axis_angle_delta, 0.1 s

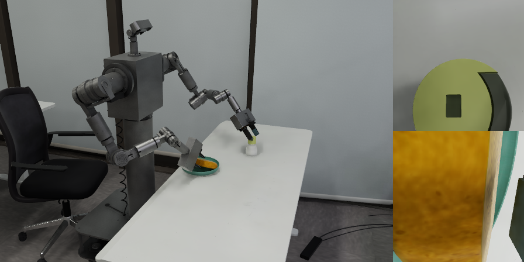R 347 10 54, 20 73 -65, 16 63 76, 49. L 557 320 119, 62 -18 -77, -29 -96 0, 67. Camera 951 -1673 877, -33 88 -34, 94 35 0

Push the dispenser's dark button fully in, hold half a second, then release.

right position: -0.5 -1.8 0.6; rotation: -0.92 0.38 0.09 1.1; gripper: 5.0
left position: 0.0 0.0 0.0; gripper: 6.6
